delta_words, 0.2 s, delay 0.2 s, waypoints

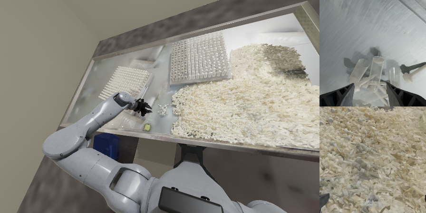R 492 519 6, -33 59 74, 92 1 40, 82. L -280 632 240, 42 91 -3, -18 12 98, 29. Camera 725, -30 88 36, 95 32 0

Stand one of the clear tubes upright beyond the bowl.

L left 7 down 19 away 9 tipnear 1 cw 3 tipright 7 close 1
